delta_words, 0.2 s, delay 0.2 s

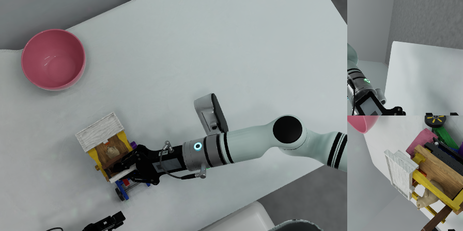R -101 811 84, -92 35 -15, 37 71 -60, 14. L -110 830 -11, 80 35 49, -22 93 -29, 23. Camera 949, 0 97 23, 100 0 0

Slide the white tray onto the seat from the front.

R left 31 up 2 away 48 tipaway 0 close 1 L right 0 tipaway 0 open 1
